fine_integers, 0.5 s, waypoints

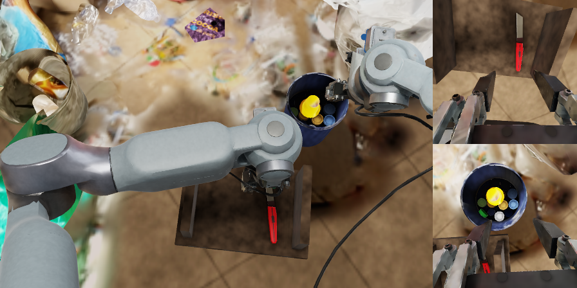R 547 -185 273, 26 0 -97, -4 -100 -1, 57. L 341 -26 220, -3 -6 -100, 15 -99 5, 51. Camera 108 58 1192, 32 3 -95, 9 -100 0
54746,-18481,27262,-31089,719,-4068,5696,34076,-2566,21992,30785,2244,-598,5098

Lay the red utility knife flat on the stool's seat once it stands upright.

54734,-18521,27269,-31092,732,-4136,5717,32196,-6343,9792,30779,2154,-789,4272
